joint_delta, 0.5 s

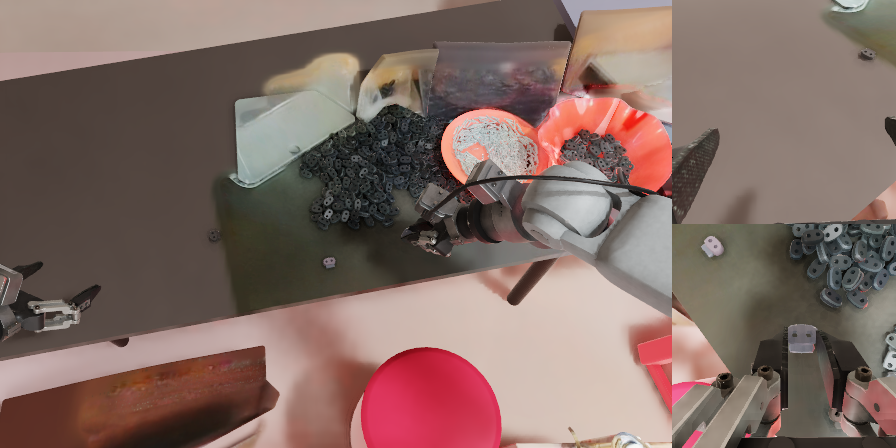R joints 12 39 -66 91 60 -32 -23, 537 -81 64, 26 51 -82, 89 -46 0, 21. L joints -44 17 102 -107 -66 12 16, 438 437 122, 72 -27 -64, -35 -94 0, 99. Camera 159 3 855, 45 4 -89, 2 -100 -4

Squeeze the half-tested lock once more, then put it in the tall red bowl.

R539380509454502507424494 L500500500500500500500501
